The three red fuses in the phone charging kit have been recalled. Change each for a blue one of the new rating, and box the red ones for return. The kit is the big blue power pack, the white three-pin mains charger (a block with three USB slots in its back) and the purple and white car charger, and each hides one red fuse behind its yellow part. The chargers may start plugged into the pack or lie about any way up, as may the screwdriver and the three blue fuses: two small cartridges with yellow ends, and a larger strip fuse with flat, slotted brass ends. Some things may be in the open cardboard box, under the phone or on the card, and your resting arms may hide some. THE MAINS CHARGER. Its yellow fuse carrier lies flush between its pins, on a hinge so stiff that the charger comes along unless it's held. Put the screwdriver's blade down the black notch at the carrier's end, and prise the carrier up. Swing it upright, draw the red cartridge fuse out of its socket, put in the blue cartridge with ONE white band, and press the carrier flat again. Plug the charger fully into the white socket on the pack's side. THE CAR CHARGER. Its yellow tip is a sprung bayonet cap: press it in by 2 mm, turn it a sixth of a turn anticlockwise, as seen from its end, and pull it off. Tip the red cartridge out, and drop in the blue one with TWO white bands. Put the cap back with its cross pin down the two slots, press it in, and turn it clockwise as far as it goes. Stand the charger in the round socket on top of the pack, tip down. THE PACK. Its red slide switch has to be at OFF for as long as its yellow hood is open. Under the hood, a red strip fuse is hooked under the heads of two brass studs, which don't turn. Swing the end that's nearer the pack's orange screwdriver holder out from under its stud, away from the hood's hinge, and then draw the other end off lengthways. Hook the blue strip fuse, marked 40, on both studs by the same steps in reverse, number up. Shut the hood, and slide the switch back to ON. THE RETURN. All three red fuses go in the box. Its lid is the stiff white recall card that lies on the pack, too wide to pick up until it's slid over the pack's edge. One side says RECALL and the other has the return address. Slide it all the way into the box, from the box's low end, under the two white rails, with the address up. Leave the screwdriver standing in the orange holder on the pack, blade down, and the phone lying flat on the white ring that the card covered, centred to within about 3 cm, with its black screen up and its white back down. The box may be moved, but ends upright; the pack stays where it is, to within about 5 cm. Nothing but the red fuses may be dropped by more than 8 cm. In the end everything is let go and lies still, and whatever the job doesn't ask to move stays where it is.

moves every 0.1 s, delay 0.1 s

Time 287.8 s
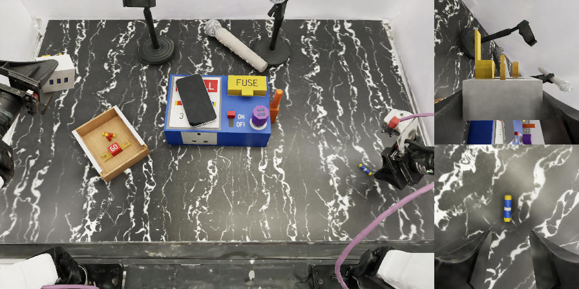C565 R599665316459580544571498570045 L413623351518510598542409502072

R493527501498502500500
R493527500497502501500
R494523499498502500500
R496520499498502500500
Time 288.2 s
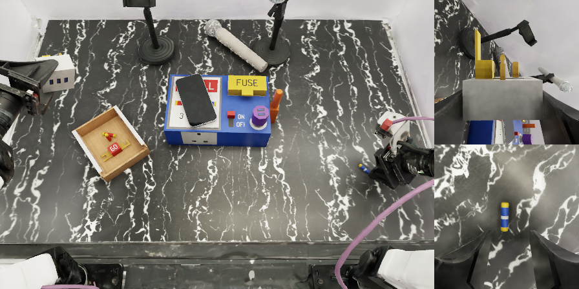C565 R597671317459580544572499570045 L413623351518510598542409502072

R495518498
R494517497497501500500
R494515496497501500500
R495512495497501500500
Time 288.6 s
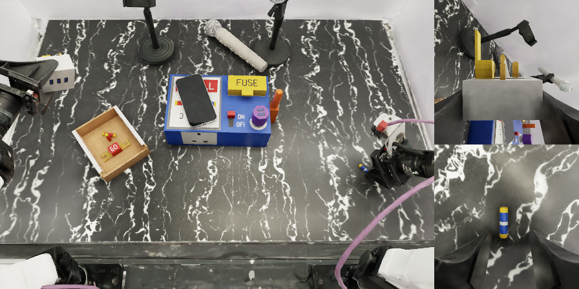C565 R596674317458580544572499570045 L413623351518510598542409502072

R496510494497502500500
R496510494497502500500
R496510494497501500500
R496510494497501500500
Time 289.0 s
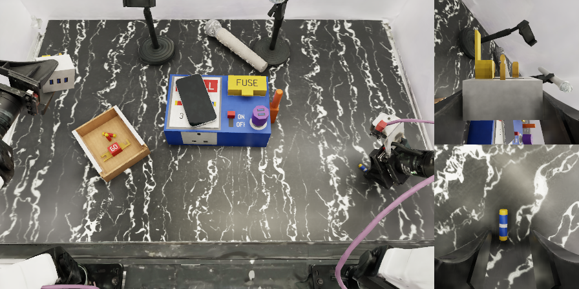C565 R596674317459580544572499569045 L413623351518510598542409502072

R497508494497501500500
R499505496
R500504498
R500504498
